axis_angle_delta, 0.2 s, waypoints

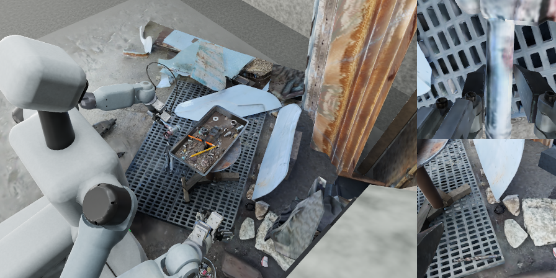R 303 -329 364, 79 22 -57, 26 -97 -2, 101. L 542 352 83, 27 -5 -96, -95 -14 -26, 25. Camera -64 -626 1466, 41 43 -80, 74 -67 2

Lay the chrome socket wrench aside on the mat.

left position: -0.8 2.1 0.0; rotation: -0.34 0.79 0.50 0.3; gripper: 0.0
